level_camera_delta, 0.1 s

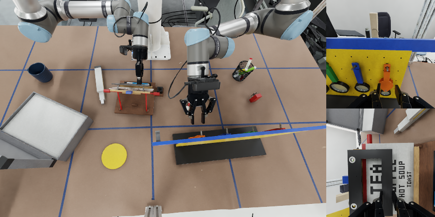R -93 673 455, -3 58 -81, 2 81 58, 26. L 163 558 202, 8 64 -76, -99 0 -11, 40. Camera 804, 4 91 41, 100 -5 0

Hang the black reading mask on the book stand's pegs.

R501503499500500500474 L500500500500500500499
